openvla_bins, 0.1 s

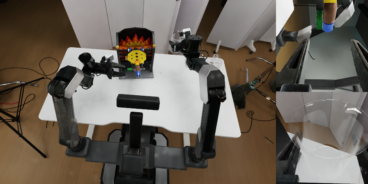R 228 -302 929, -27 -66 70, 96 -22 16, 73. L -78 -109 808, 99 12 -9, -1 -54 -84, 60. Camera 902, 1 -50 -87

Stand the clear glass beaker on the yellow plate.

118 127 113 127 125 123 86 128 128 128 128 128 128 162
